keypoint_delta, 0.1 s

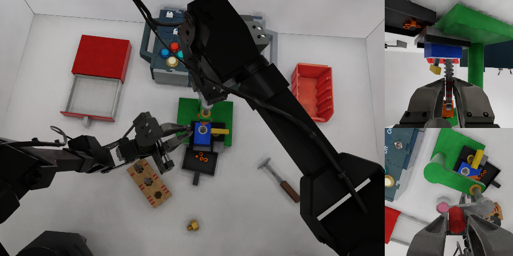R 21 503 249, 0 100 0, 34 0 -94, 18. L -4 672 196, 85 33 41, -43 1 90, 10. Camera 774, 1 96 29, 100 -1 0

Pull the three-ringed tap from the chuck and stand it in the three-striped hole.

R502501501505500484494500517 L506485460489498515485496537
